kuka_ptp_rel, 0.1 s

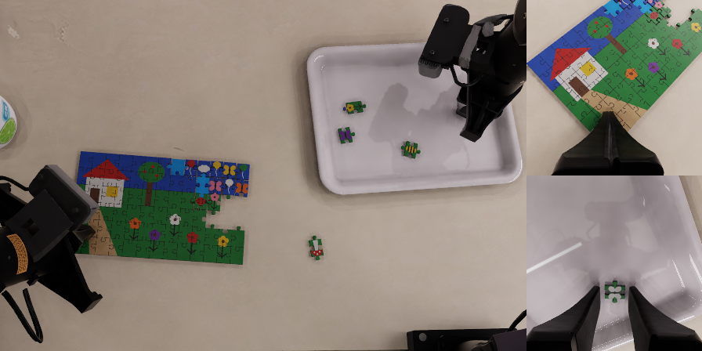R joints -4 119 -63 -1 43 -71, 343 -331 17, 0 0 -100, 91 -41 0, 28. L joints -50 84 -8 1 -14 -1, 150 136 15, 33 -41 -85, -74 -67 3, 0. Camera -6 4 836, 28 -9 -96, 2 -100 9

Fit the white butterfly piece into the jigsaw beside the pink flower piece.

R: PTP_REL {A1 0.00, A2 -0.03, A3 -0.03, A4 0.00, A5 0.07, A6 0.00}
R: GRIP(27.8)
